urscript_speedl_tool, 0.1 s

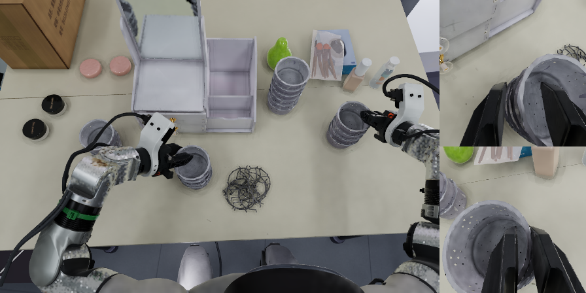R 329 600 314, -24 65 72, 96 29 6, 11. L -75 604 222, 64 67 39, 71 -30 -64, 29. Camera 694, 0 93 37, 100 0 0

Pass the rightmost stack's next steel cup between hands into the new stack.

speedl(in_tool([0.000, 0.000, 0.000, 0.00, 0.00, 0.00]), a=5) # right
rq_move(255) # right
speedl(in_tool([0.048, -0.002, -0.072, 0.00, 0.00, 0.00]), a=5) # left
rq_move(160) # left
